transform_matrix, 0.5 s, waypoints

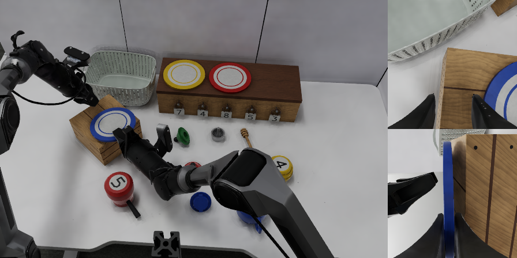R 365 184 101, 69 71 -15, -10 -11 -99, 8. L 465 285 119, 26 -36 -90, -57 -81 15, 31. Camera -205 -59 891, 61 5 -79, 9 -100 0
right matrix: 0.720 -0.102 0.686 0.365 -0.694 -0.112 0.711 0.184 0.004 -0.988 -0.152 0.101; gripper: 0.008
left matrix: 0.777 -0.572 0.264 0.465 -0.473 -0.806 -0.355 0.285 0.416 0.151 -0.897 0.119; gripper: 0.031

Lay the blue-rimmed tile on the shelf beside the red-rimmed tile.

right matrix: 0.715 -0.106 0.691 0.369 -0.699 -0.118 0.705 0.181 0.007 -0.987 -0.158 0.104; gripper: 0.000
left matrix: 0.777 -0.571 0.265 0.465 -0.473 -0.807 -0.354 0.285 0.416 0.150 -0.897 0.119; gripper: 0.030
